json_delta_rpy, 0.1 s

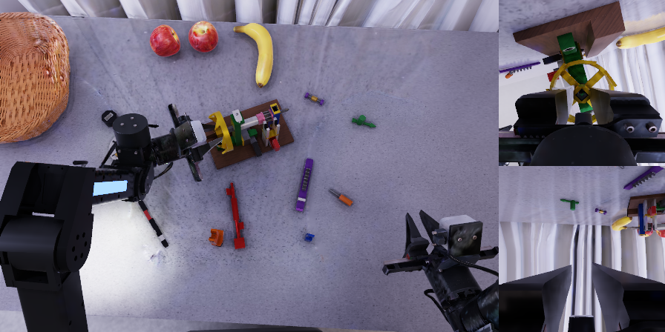R 258 -288 190, 91 9 -41, -10 99 1, 21. L 477 53 84, 40 -88 -26, 90 33 28, 22. Camera 156 -5 766, 34 -1 -94, -3 -100 0

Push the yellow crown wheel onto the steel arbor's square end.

{"right": {"grip": 0.24}, "left": {"position": {"x": 1.0, "y": -1.7, "z": 0.1}, "grip": 0.10}}
